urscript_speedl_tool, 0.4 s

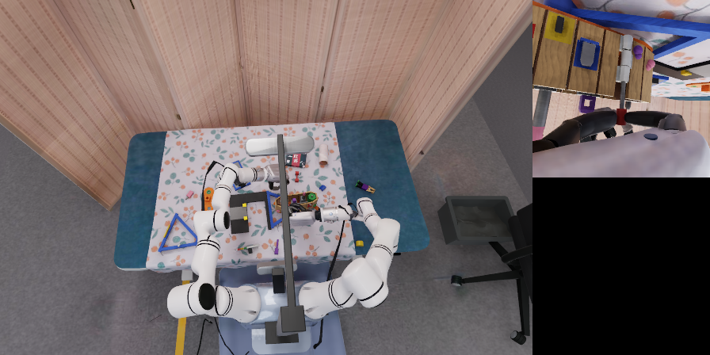R 72 1243 507, -45 49 75, -82 12 -57, 8, tips -6 101 112, -21 109 144, -26 82 95, -39 82 75, -56 86 66. L 31 1249 594, 15 87 -47, 88 10 46, 0, tips 11 98 104, 37 110 135, 39 81 90, 54 82 79, 65 87 60. Camera 1359, -2 89 46, 100 2 0

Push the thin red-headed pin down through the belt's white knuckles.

speedl(in_tool([0.010, 0.001, 0.007, 0.00, 0.00, 0.00]), a=5) # right
rq_move(255) # right
set_thumb([0.000, 0.000, 0.000]) # right
set_index([0.000, 0.000, 0.000]) # right
set_middle([0.000, 0.000, 0.000]) # right
set_ring([0.000, 0.000, 0.000]) # right
set_little([0.000, 0.000, 0.000]) # right
speedl(in_tool([0.000, 0.000, 0.000, 0.00, 0.00, 0.00]), a=5) # left
rq_move(255) # left
set_thumb([0.000, 0.000, 0.000]) # left
set_index([0.000, 0.000, 0.000]) # left
set_middle([0.000, 0.000, 0.000]) # left
set_ring([0.000, 0.000, 0.000]) # left
set_little([0.000, 0.000, 0.000]) # left
